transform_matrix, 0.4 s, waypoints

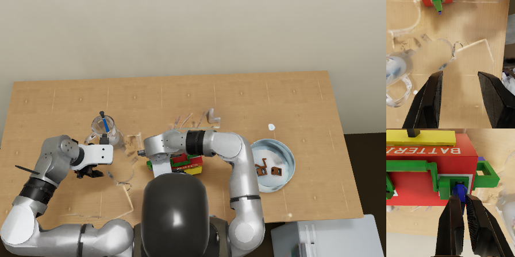R 255 57 133, 16 2 -99, -17 98 -1, 6. L 211 213 193, -1 -34 -94, -100 -1 1, 36. Camera -42 -15 1046, 39 -3 -92, -4 -100 1
right matrix: -0.971 -0.175 0.163 0.255 -0.174 0.985 0.022 0.057 -0.165 -0.007 -0.986 0.133; gripper: 0.006
left matrix: 0.012 -1.000 -0.005 0.211 -0.940 -0.009 -0.341 0.213 0.341 0.009 -0.940 0.193; gripper: 0.036

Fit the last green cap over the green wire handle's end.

right matrix: -0.970 -0.173 0.172 0.255 -0.171 0.985 0.024 0.057 -0.173 -0.006 -0.985 0.127; gripper: 0.000
left matrix: 0.010 -1.000 -0.005 0.211 -0.940 -0.008 -0.341 0.213 0.341 0.008 -0.940 0.193
